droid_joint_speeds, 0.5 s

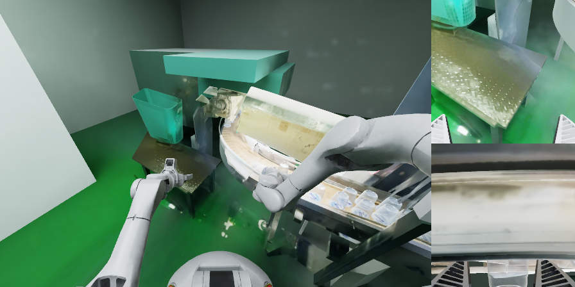R joints 13 -17 -153 -90 -40 -67 63, 508 -337 53, 72 -55 -43, 61 79 1, 74. L joints 67 0 1 -102 1 54 -1, 525 215 16, 78 -2 -62, -3 -100 0, 119. Base. Camera -115 23 640, 84 0 -54, -1 -100 0

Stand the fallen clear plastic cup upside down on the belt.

[0.19, 0.14, -0.14, -0.37, -0.08, -0.27, 0.29, 0.37, 0.00, 0.00, 0.00, 0.00, 0.00, 0.00, 0.00, 0.01, 0.000, 0.000, 0.000]
